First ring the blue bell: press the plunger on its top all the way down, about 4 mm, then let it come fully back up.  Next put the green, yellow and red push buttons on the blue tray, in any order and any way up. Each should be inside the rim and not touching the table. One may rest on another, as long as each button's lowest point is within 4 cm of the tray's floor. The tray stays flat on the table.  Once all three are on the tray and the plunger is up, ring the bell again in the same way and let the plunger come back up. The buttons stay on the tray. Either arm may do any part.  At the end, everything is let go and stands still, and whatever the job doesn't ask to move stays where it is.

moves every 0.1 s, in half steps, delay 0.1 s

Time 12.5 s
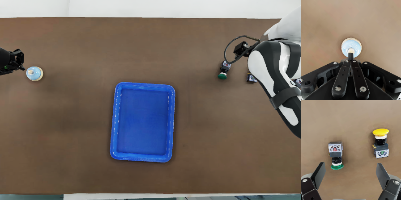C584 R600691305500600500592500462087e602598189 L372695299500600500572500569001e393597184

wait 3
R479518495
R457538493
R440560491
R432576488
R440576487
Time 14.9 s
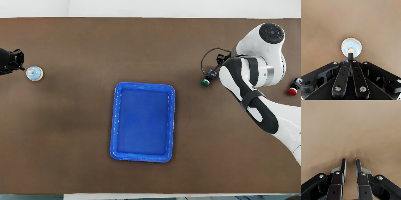C584 R587715305501600500592500462014e598604195 L372695299500600500572500569001e393597184

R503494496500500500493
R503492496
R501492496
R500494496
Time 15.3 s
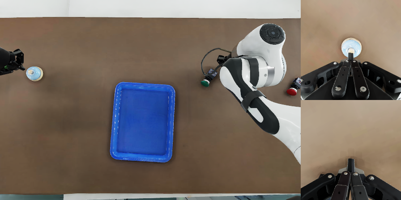C584 R588715304500600500592500461001e599603194 L372695299500600500572500569001e393597184

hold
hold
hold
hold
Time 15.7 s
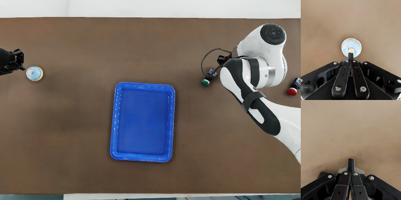C584 R588714304500600500592500462001e599602193 L372695299500600500572500569001e393597184

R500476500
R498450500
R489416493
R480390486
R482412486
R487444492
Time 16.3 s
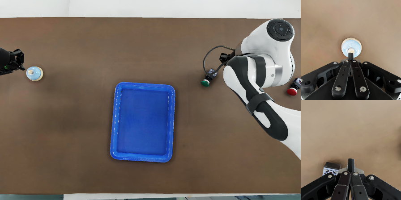C584 R586703303500600501592500462001e599599190 L372695299500600500572500569001e393597184

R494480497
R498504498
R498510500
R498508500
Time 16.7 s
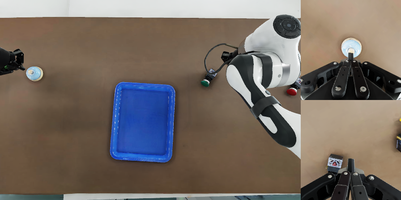C584 R585698302500600502592501462001e599597188 L372695299500600500572500569001e393597184

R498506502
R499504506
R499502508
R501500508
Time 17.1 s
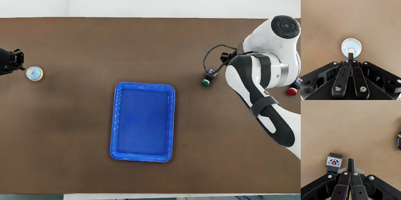C584 R585699301500600500592500462001e599597188 L372695299500600500572500569001e393597184

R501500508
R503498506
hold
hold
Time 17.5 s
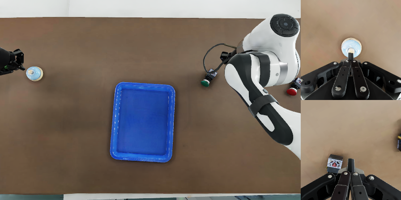C584 R585699302501600500592500462001e598598189 L372695299500600500572500569001e393597184

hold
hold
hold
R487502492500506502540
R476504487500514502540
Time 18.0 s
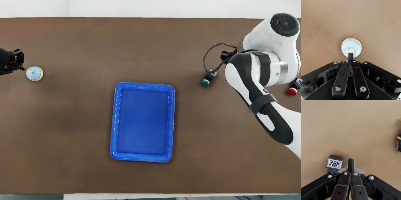C584 R585699303501600500592499461001e598598189 L372695299500600500572500569001e393597184

R461508477500520502540
R452510470498522502540
R447510464500522502540
R447508462500522502540
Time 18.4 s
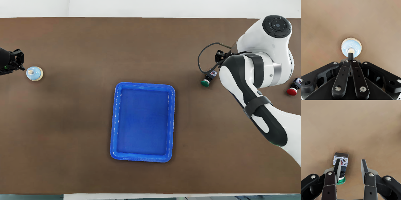C584 R580700301501600499588499453045e596598189 L372695299500600500572500569001e393597184

R449506460502522502536
R450504458502522502523
R468524468504516503511
R485544476504510503500
